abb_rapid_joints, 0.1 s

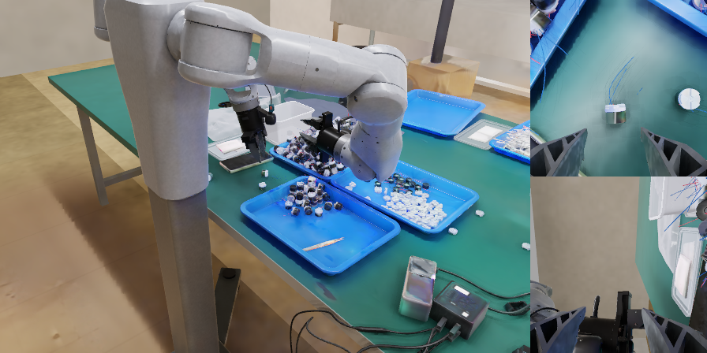R joints -15 -52 -44 -72 137 29 67, 385 -18 160, 0 100 0, 0 0 -100, 38. L joints 8 -44 27 -121 -101 44 32, 295 65 62, 14 -21 -97, -82 -57 0, 38. Camera -391 -798 651, 55 66 -51, 77 -63 0
T_ROB_R: MoveAbsJ [-14.7,-52.1,-43.7,-71.6,137.5,28.9,66.8], vmax, fine, tool0;
T_ROB_R: g_MoveTo 37.7;
T_ROB_L: MoveAbsJ [8.0,-43.6,27.1,-120.8,-101.1,43.7,32.0], vmax, fine, tool0;
T_ROB_L: g_MoveTo 37.5;

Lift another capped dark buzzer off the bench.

T_ROB_R: g_MoveTo 37.8;
T_ROB_L: MoveAbsJ [8.0,-44.2,28.9,-120.1,-100.9,41.4,31.8], vmax, fine, tool0;
T_ROB_L: g_MoveTo 38.0;
